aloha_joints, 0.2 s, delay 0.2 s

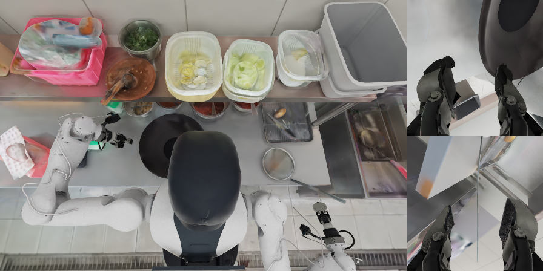R joints 20 81 -19 -89 -139 42 -65, -5 -598 123, 91 1 -42, 34 54 77, 59. L joints 143 -4 -150 -104 -27 7 -84, 309 385 175, 0 -45 -89, 0 -89 45, 45. Camera 36 -8 1114, 32 -1 -95, 0 -100 1
[2.494, -0.074, -2.610, -1.808, -0.474, 0.117, -1.468, 0.38, 0.346, 1.409, -0.325, -1.562, -2.418, 0.724, -1.137, 0.49]

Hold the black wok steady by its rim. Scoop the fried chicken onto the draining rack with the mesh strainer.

done
